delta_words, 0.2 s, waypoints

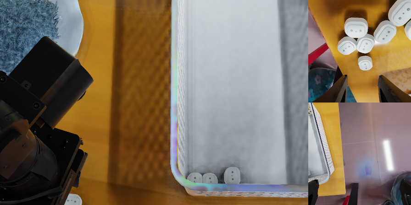R 324 470 162, 12 89 43, 96 0 -26, 90. L -103 724 149, 21 97 -8, 36 0 93, 34. Camera 770, 0 94 34, 100 0 0

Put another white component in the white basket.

R right 0 L right 2 down 1 tipnear 1 ccw 2 open 1
